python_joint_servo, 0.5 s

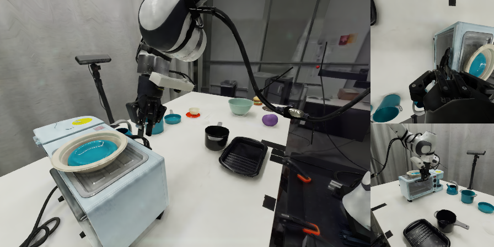R joints 3 19 13 -107 19 131 9, 620 220 207, 2 34 -94, 11 93 34, 27. Camera 287 492 443, 49 -74 -45, -84 -54 -3
arm.servo_j([0.044, 0.335, 0.220, -1.869, 0.331, 2.293, 0.158])
arm.gripper.move(0.027)

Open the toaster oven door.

arm.servo_j([0.055, 0.357, 0.222, -1.880, 0.335, 2.348, 0.154])
arm.gripper.move(0.024)
